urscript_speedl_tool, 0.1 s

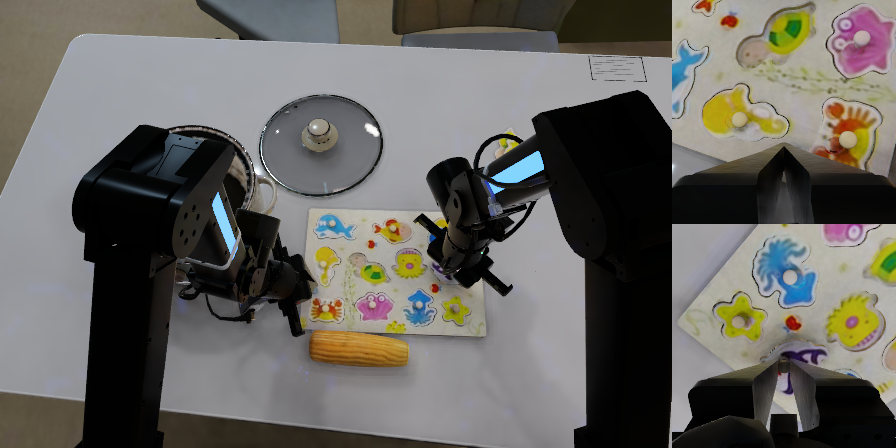R 143 812 323, 1 100 0, -67 1 74, 11. L -85 830 315, 46 86 22, 25 11 -96, 0. Camera 850, -5 89 46, 100 6 0

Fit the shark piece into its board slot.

speedl(in_tool([0.003, -0.002, -0.006, 0.01, 0.01, -0.02]), a=5) # right
rq_move(255) # right
speedl(in_tool([-0.009, -0.001, 0.002, 0.00, 0.00, 0.00]), a=5) # left
rq_move(255) # left
